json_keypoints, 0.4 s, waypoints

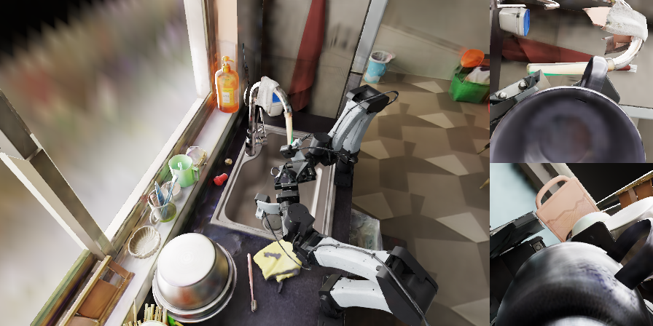R 213 32 249, 37 91 20, 77 -18 -61, 75. L 219 47 256, 29 -96 4, 17 9 98, 98. Camera 184 642 982, 19 -65 -74, -96 -28 0
{"right": {"points": [168.4, -76.6, 225.7, 176.8, 41.0, 278.2, 249.6, 23.5, 220.4]}, "left": {"points": [184.7, 162.0, 251.8, 229.1, 52.4, 314.1, 209.6, 42.0, 198.4]}}

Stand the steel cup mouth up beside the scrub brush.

{"right": {"points": [167.5, -76.9, 227.8, 192.2, 36.7, 267.9, 233.5, 26.6, 235.3]}, "left": {"points": [184.2, 162.3, 248.3, 223.9, 49.8, 278.4, 213.9, 45.2, 225.1]}}
